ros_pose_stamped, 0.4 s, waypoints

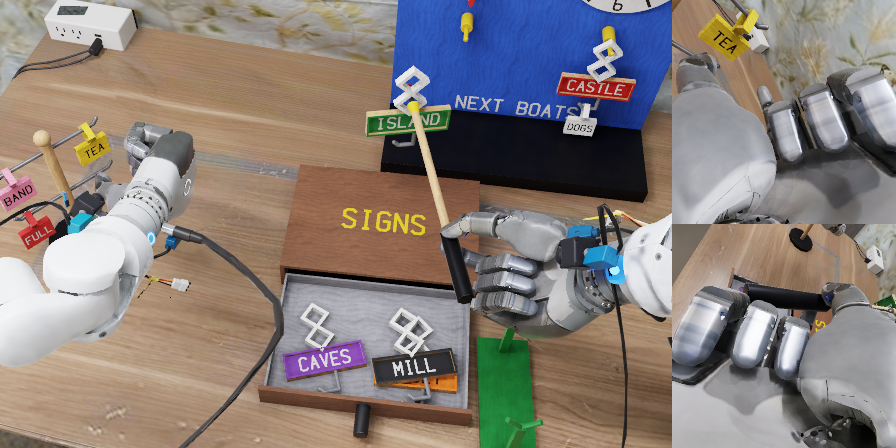R 505 -35 258, 20 97 -10, 7 8 99, 12, tips -38 -150 230, -39 -171 232, -15 -140 134, 6 -140 130, 26 -146 123. L 608 369 166, 52 82 -23, 85 -52 4, 51, tips -47 141 226, -46 204 228, -16 156 126, 5 157 121, 24 162 112. Camera 36 -18 883, 59 12 -80, 20 -98 0
right_pose: {position: {x: 0.5053, y: -0.0353, z: 0.2577}, orientation: {x: 0.096, y: 0.735, z: 0.670, w: 0.052}}
right_gripper: {position: 0.0117}
right_thumb: {thumb_x: -0.0385, thumb_y: -0.1495, thumb_z: 0.2301}
right_index: {index_x: -0.0390, index_y: -0.1713, index_z: 0.2318}
right_middle: {middle_x: -0.0149, middle_y: -0.1399, middle_z: 0.1339}
right_ring: {ring_x: 0.0060, ring_y: -0.1403, ring_z: 0.1301}
right_little: {little_x: 0.0256, little_y: -0.1455, little_z: 0.1226}
left_pose: {position: {x: 0.6085, y: 0.3690, z: 0.1662}, orientation: {x: -0.678, y: -0.393, z: -0.550, w: 0.289}}
left_gripper: {position: 0.0513}
left_thumb: {thumb_x: -0.0465, thumb_y: 0.1406, thumb_z: 0.2264}
left_index: {index_x: -0.0464, index_y: 0.2037, index_z: 0.2276}
left_middle: {middle_x: -0.0160, middle_y: 0.1560, middle_z: 0.1261}
left_ring: {ring_x: 0.0049, ring_y: 0.1567, ring_z: 0.1212}
left_little: {little_x: 0.0239, little_y: 0.1621, little_z: 0.1121}

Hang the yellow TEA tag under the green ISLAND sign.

right_pose: {position: {x: 0.5062, y: -0.0313, z: 0.2541}, orientation: {x: 0.126, y: 0.731, z: 0.667, w: 0.065}}
right_gripper: {position: 0.0000}
right_thumb: {thumb_x: -0.0387, thumb_y: -0.1493, thumb_z: 0.2302}
right_index: {index_x: -0.0387, index_y: -0.1705, index_z: 0.2316}
right_ring: {ring_x: 0.0060, ring_y: -0.1402, ring_z: 0.1302}
left_pose: {position: {x: 0.6060, y: 0.3818, z: 0.1563}, orientation: {x: -0.645, y: -0.341, z: -0.608, w: 0.314}}
left_gripper: {position: 0.0534}
left_thumb: {thumb_x: -0.0463, thumb_y: 0.1411, thumb_z: 0.2264}
left_index: {index_x: -0.0461, index_y: 0.2030, index_z: 0.2275}
